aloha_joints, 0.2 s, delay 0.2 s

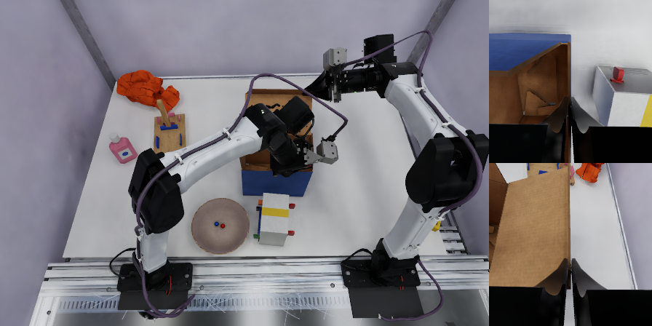R joints 5 106 96 -39 -67 -67, 433 -120 260, 17 95 -27, 93 -7 35, 3. L joints -54 111 103 -60 17 37, 235 -63 158, -1 -48 -88, -100 5 -1, 3. Camera -137 47 855, 50 1 -86, -1 -100 -2
[-0.940, 1.940, 1.805, -1.045, 0.291, 0.638, 0.03, 0.085, 1.841, 1.680, -0.686, -1.177, -1.173, 0.03]

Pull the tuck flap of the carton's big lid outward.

[-0.943, 1.941, 1.806, -1.056, 0.296, 0.651, 0.00, 0.081, 1.844, 1.710, -0.755, -1.190, -1.156, 0.00]
